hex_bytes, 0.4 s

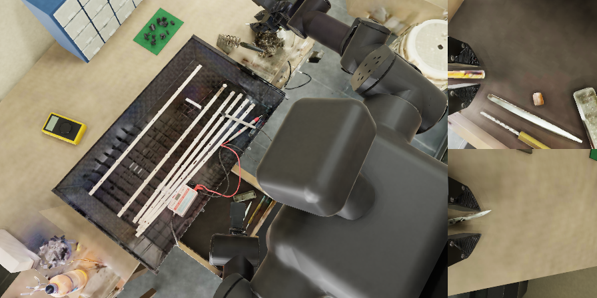R 124 1151 804, -40 80 45, 53 -20 83, 30. L 8 1216 -36, -14 99 1, 99 14 -7, 24. Camera 1173, 0 97 24, 100 0 0

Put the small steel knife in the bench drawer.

7F38068267F7802800B3D7138F95B38EB855903D18
